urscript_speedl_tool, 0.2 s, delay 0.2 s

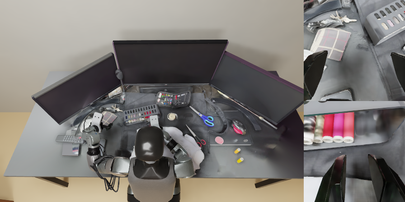R 2 1071 539, -8 59 80, 99 -2 11, 25. L -291 959 485, 29 63 72, 94 -4 -34, 82. Camera 1130, -1 83 55, 100 1 0

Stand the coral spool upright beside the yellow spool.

speedl(in_tool([0.002, 0.000, 0.002, 0.00, 0.00, 0.00]), a=5) # right
rq_move(180) # right
speedl(in_tool([0.000, 0.000, 0.000, 0.00, 0.00, 0.00]), a=5) # left
rq_move(0) # left
